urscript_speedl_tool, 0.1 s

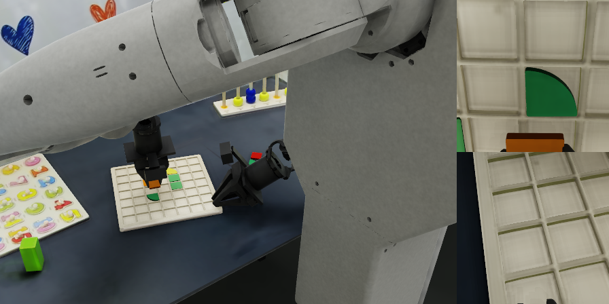R -24 754 881, -81 58 -6, -7 1 100, 10. L -168 741 931, 2 100 0, -96 2 -26, 23. Camera 779, 0 58 81, 100 0 0

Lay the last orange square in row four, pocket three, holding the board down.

speedl(in_tool([-0.020, 0.002, 0.005, 0.00, 0.00, 0.00]), a=5) # right
rq_move(225) # right
speedl(in_tool([-0.002, -0.002, 0.025, 0.00, 0.00, 0.00]), a=5) # left
rq_move(199) # left
